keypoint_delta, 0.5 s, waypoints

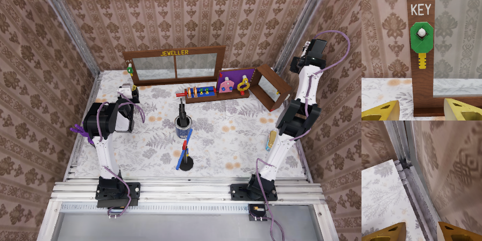R 550 724 714, 31 69 65, 91 -2 -41, 24. L -309 822 697, -4 -5 100, 100 -1 4, 35. Camera 947, -3 86 50, 100 4 0

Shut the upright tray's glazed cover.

R480539501475533463468535472 L500500500496500500505499500
